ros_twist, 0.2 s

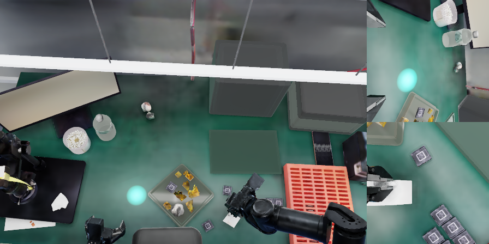R 288 -250 60, 1 0 -100, -65 -76 0, 9. L 249 234 103, 79 -12 -61, -15 -99 0, 107. Camera 64 -28 1383, 42 -2 -91, 0 -100 2

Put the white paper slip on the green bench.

right_twist: {linear: {x: 0.014, y: 0.010, z: -0.118}, angular: {x: 0.00, y: -0.01, z: 0.00}}
right_gripper: {position: 0.000}
left_twist: {linear: {x: 0.000, y: 0.000, z: 0.000}, angular: {x: 0.00, y: 0.00, z: 0.00}}
left_gripper: {position: 0.107}
